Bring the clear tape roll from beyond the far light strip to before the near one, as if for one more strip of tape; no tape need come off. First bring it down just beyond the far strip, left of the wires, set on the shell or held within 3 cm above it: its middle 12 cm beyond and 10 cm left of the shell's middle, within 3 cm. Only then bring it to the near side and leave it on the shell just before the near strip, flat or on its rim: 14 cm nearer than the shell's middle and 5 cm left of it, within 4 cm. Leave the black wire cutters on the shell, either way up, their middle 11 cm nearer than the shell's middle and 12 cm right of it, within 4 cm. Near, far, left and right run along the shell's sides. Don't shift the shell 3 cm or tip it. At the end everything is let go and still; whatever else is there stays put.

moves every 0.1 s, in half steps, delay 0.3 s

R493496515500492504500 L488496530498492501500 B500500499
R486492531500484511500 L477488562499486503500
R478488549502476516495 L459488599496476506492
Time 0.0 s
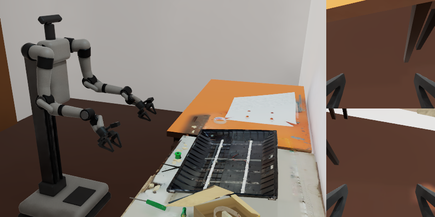C520 R439698643567565463467480408089e331647694 L483703772572568485462520409089e371647805

R473490559503470518495 L449492620496472506492
R470488567501466521493 L444492628498470505490
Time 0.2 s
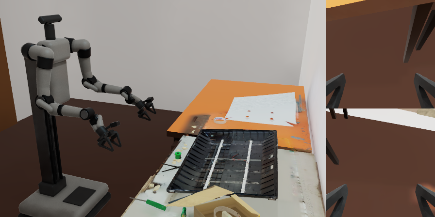C520 R438696645566566465472479406089e329646693 L481701776572568486466517407089e368648806

R466490569502466523500 L440492623497472508495
R467486570503466525493 L443488620495472508491e442514500
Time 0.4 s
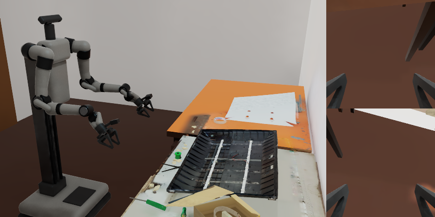C520 R436694651565570472482478404084e325646690 L477699788572569492476514404081e363650808

R466484569503466525500 L446486621496472506494e450512493
R470480567502464523494 L446488610493472505491
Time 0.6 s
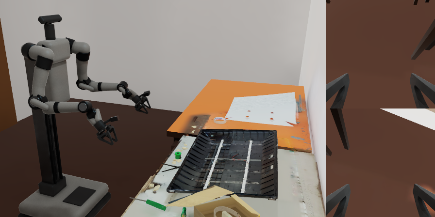C520 R432693658563575479495477403080e322644686 L472699800571570498486512402076e357652810

R470476563500464522500 L443490609492472507495
R467480564500466522494 L446486612492472507492
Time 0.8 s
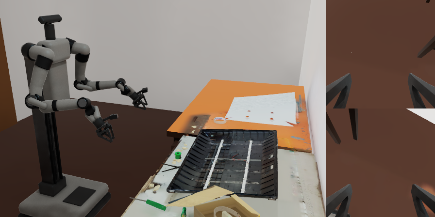C520 R428693666557581488509479403075e320641682 L467696815570571506497511401070e352653810

R467480566502466523500 L448482612491472505495
R467480564502466523493 L449484609491472505491
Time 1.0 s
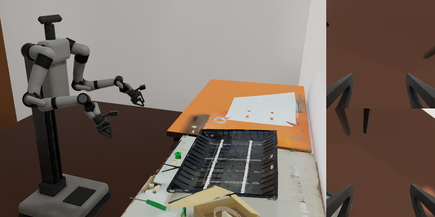C520 R426691673553585494522480405072e320637677 L461696827567573512508509401065e349653810

R468476561500466523500 L450484611491472505494
R468476561500466522494 L452484610491472505491
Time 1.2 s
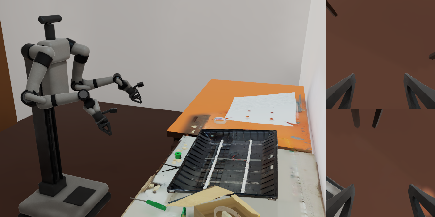C520 R423689680546589501535483408068e320633672 L456693839564575517518506402060e347653810

R470476561500466522500 L451486613491472505495
R471476554500470522494 L456482609493474505492
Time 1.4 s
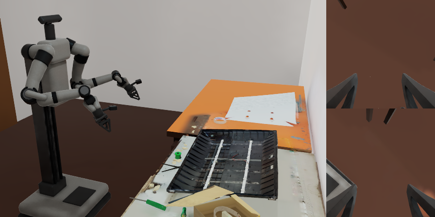C520 R419687687539592507547487413063e323628669 L450691851561576522528505404054e347653811

R475478548499472520500 L460478609493474505494
R481480535499476513500 L469478593495478504493
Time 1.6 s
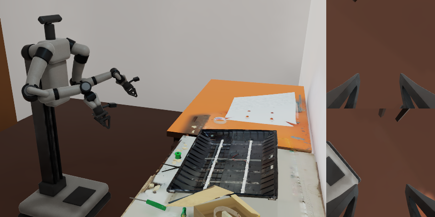C520 R416686695530595512558492419060e326623666 L444691863556578526539502408048e348652812

R482486526499482513500 L479478574496484501500
R491494510498490507500 L494488534498494501500
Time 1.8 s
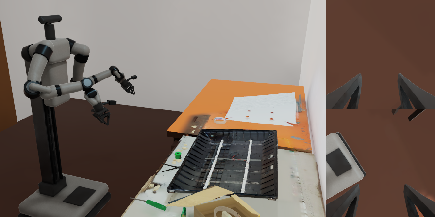C520 R413683701523596515567496426056e329618664 L439690874552580529548501412043e350651814

L502492512
R498502494 L506494500
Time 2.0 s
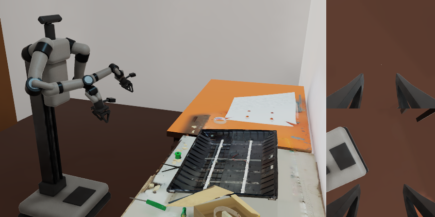C520 R411682705517597517572499431056e332615663 L436688882549581532554500416040e352650816

R497502497 L506494500
R497502497 L504496500
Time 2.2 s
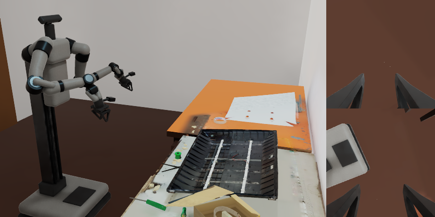C520 R411681705517597517573499432056e333613663 L435688884549581532555500417040e352649817

R497502497 L504496500
L504496499
L503498497
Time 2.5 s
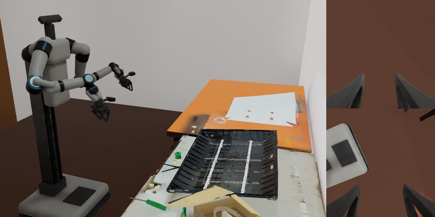C520 R411681705516597517573499432056e333613663 L435688884549581532555500417040e352649817

hold
hold
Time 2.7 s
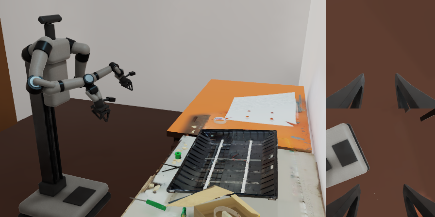C520 R411681705516597517573499432056e333613663 L436687884549581532555500416040e352649817

hold
hold
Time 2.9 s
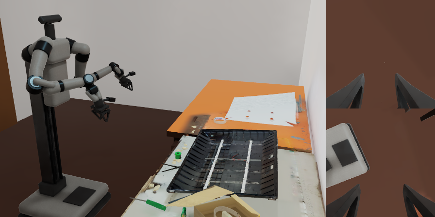C520 R411681705516597517573499432056e333613663 L436687884549581532555500416040e353649817

B505500498
B510500496
B515499495
B518499494
B519499494
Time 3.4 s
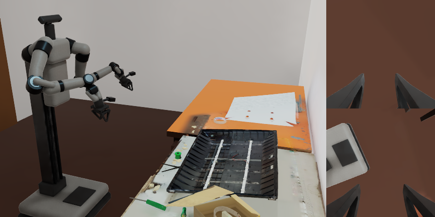C520 R411681705516597517573500432056e333613663 L436687884549581532554500416040e353649817

B519499494
B519499494
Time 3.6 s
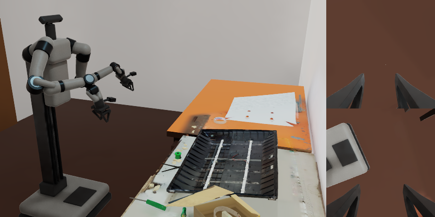C520 R413681703516597517573500431056e335613662 L439687882549581532554500416040e355649816

B519499494
B519499494
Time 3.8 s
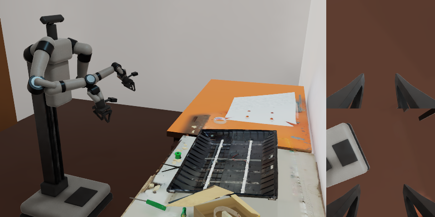C520 R415681702516597516572500431056e336613661 L442687880549581531553500415040e358649815

B519499494
B519499494
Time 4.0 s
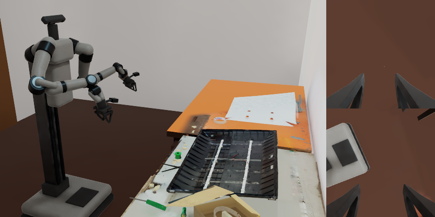C520 R417681700516597516572500431056e338613660 L445687879549581531553500415040e361649814

B520498494
B520498494
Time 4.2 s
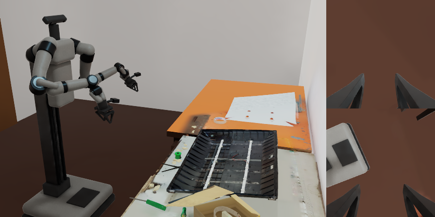C520 R419681699516597516571500430056e339613659 L448687877549581531552500415040e363649813

B520498494
B519499494
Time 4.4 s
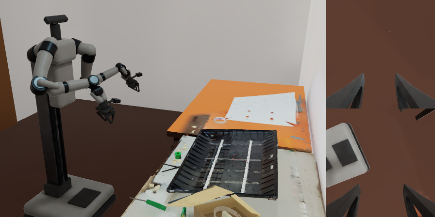C520 R420681697517597516571500430056e341613658 L451687875550581530552500414040e366649811

B519499494
B519499494
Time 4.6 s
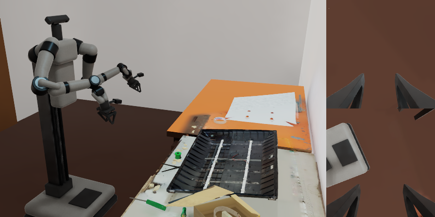C520 R422681696517597516571500429056e343613657 L454687873550581530551500414040e368649810

B519499494
B519498494
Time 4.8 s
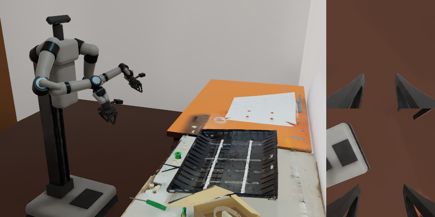C520 R424681694517597516570500429056e344613656 L457687872550581530551500414040e371649809

B519498494
B519498494
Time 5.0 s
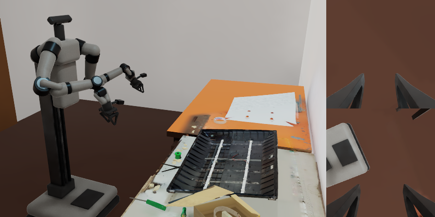C520 R426681693517597516570500428056e346613655 L460687870550581529550500413040e373649808

B519499494
B520499494
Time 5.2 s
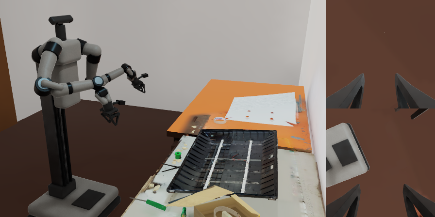C520 R428681691517597516569500428056e347613654 L463687868550581529550500413040e376649806

B520499494
B520499494
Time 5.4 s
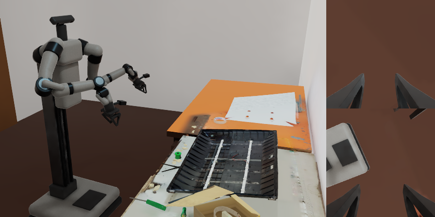C520 R430681689517597516569500427056e349613653 L466687866551581529549500413040e378649805

B519498494
B519498494
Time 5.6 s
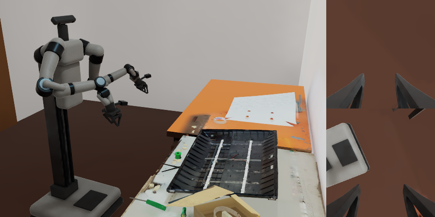C520 R431681688517597515568500427056e351613652 L469687865551581528548500413039e381649804

B519498494
B519499494
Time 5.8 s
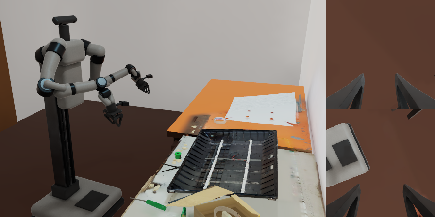C520 R433681686517597515568500427056e352613650 L472687863551581528548500412039e384649803

B519499494
B519499494
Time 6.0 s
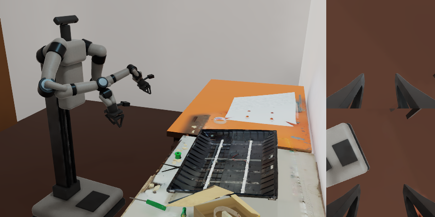C520 R435681684517597515567500426056e354613649 L475687861551581528547500412039e386649801

B519499494
B519499494
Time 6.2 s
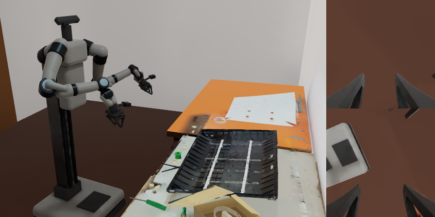C520 R437681683517597515567500426056e355613648 L477687859551581527547500412039e389649800

B520499494
B520499494
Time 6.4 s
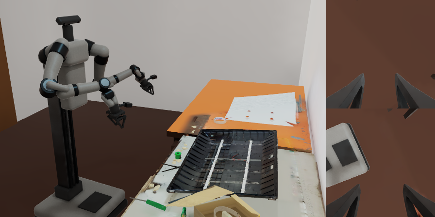C520 R438681681518597515566500425056e357613647 L480687857551581527546500411039e391649798

B520498494
B519498494
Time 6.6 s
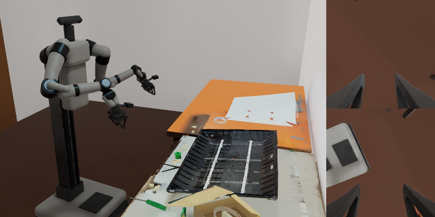C520 R440681679518597515566500425056e358613646 L483687855552581527546500411039e393649797

B519498494
B519499494
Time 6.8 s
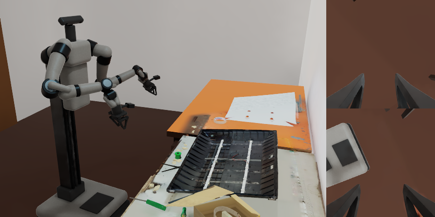C520 R442681678518597515566500424056e360613645 L486687853552581526545500411039e396649796

B519499494
B519499494
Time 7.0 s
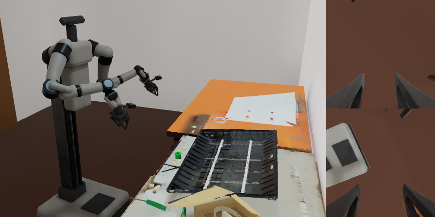C520 R444681676518597515565500424056e361613643 L489687851552581526545500410039e398649794

B520499494
B520499494
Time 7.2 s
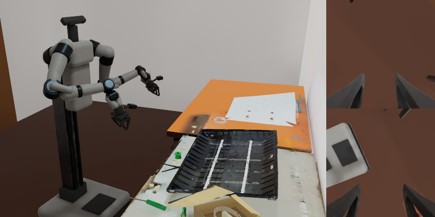C520 R445681674518597515565500424056e363613642 L492687849552581526544500410039e401649793

B520499494
B519498494
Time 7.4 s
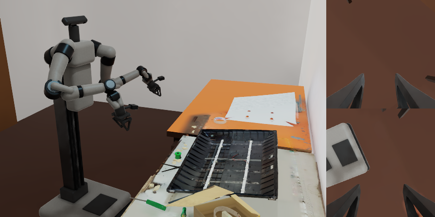C520 R447681673518597514564500423056e364613641 L494687847552581525543500410039e403649791

B519498494
B519498494
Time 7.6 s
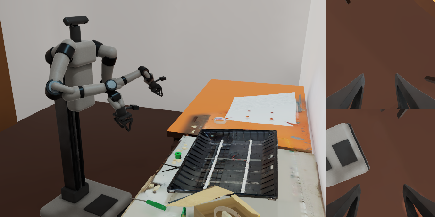C520 R449681671518597514564500423056e366613640 L497687845552581525543500410039e406649790

B519499494
B519499494
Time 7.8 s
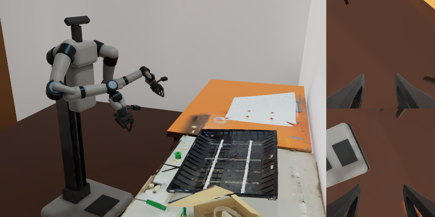C520 R450681669518597514563500422056e367613638 L500687843553581525542500409039e408649788

B519499494
B520499494
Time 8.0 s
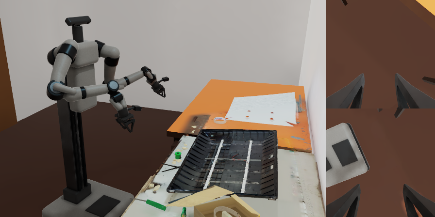C520 R452681667518597514563500422056e369613637 L503687841553581524542500409039e411649787

B520499494
B520499494
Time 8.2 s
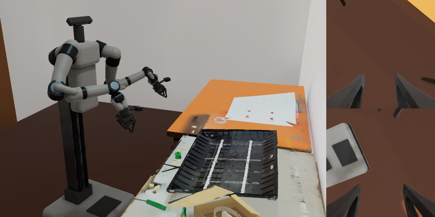C520 R454681666518597514562500422056e370613636 L505687839553581524541500409039e413649785

B519499494
B519498494
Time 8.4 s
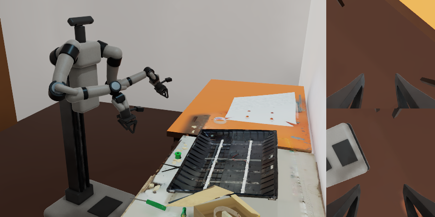C520 R455681664518597514562500421056e372613635 L508687837553581524541500409039e415649784

B519498494
B519498494
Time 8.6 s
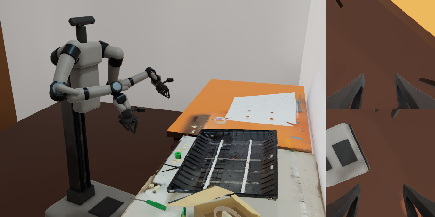C520 R457681662519597514561500421056e373613633 L511687834553581523540500408039e418649782

B520499494
B520499494
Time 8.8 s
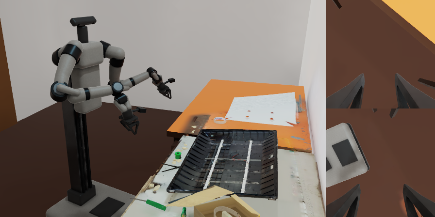C520 R459681660519597514561500421056e375613632 L514687832553581523539500408039e420649781

B520499494
B519499494
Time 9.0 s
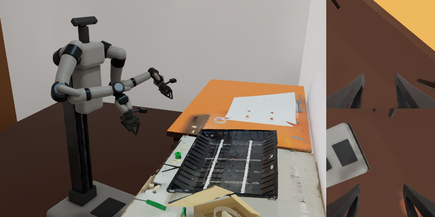C520 R460681658519597514560500420056e376613631 L516687830553581523539500408039e422649779

B519499494
B519499494
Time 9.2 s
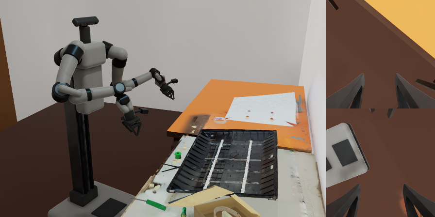C520 R462681656519597513560500420056e377613629 L519687828554581522538500408039e425649777

B519499494
B519499494
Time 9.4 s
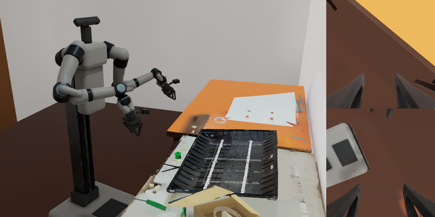C520 R463681655519597513559500419056e379613628 L522687826554581522538500407039e427649776

B520499494
B520498494
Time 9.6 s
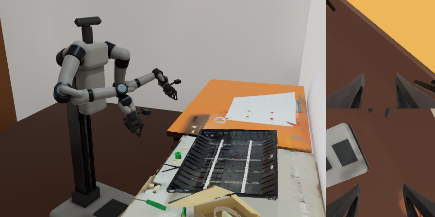C520 R465681653519597513559500419056e380613627 L524687823554581522537500407039e430649774

B520498494
B520498494
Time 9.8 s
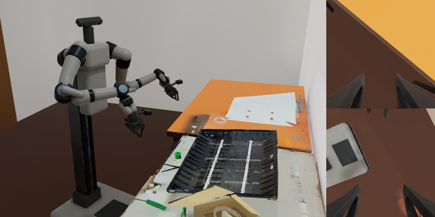C520 R467681651519597513558500419056e382613626 L527687821554581521537500407039e432649773

B519499494
B519499494
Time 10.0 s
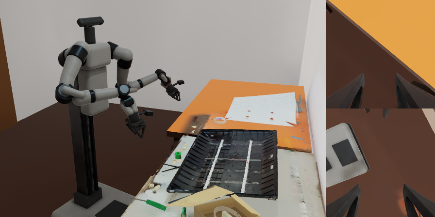C520 R468681649519597513558500418056e383613624 L530687819554581521536500407039e434649771

B519499494
B519499494
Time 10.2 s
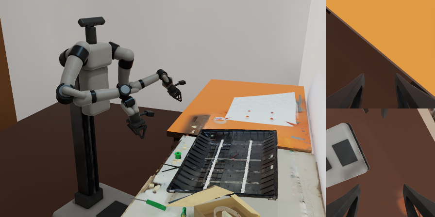C520 R470681647519597513557500418056e384613623 L532687816554581521535500406039e437649769

B519499494
B519499494
